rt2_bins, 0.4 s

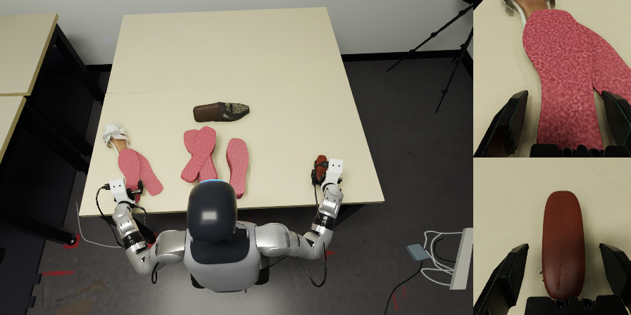R 283 -393 49, 80 -13 -58, -17 -99 -1, 69. L 291 368 21, 91 9 -41, 11 -99 0, 71. Camera -139 -43 1031, 46 -1 -89, -5 -100 -1

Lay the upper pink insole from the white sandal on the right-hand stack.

0 128 128 121 128 128 128 42 128 128 124 128 128 128 37
